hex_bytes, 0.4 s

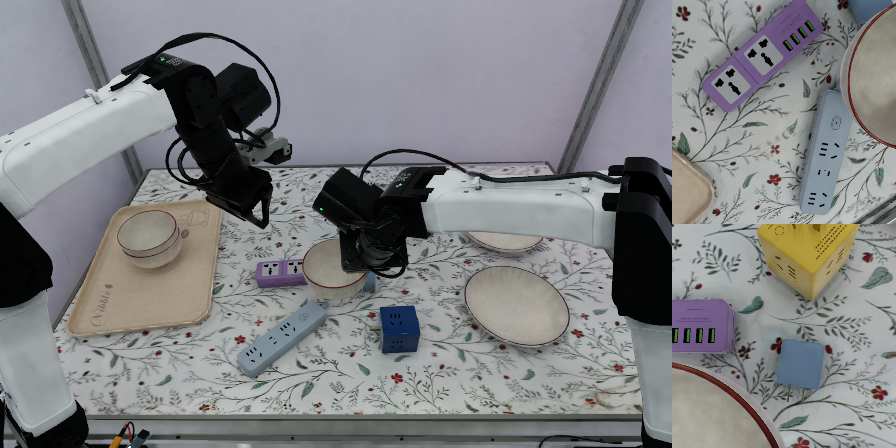R 40 525 499, -8 84 54, 99 3 10, 7. L -141 428 500, 20 97 14, 81 -9 -58, 39. Camera 654, -2 66 75, 100 2 0

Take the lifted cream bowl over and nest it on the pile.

77B77C79F8057F17EFFFF8328C681A7E47F8870922
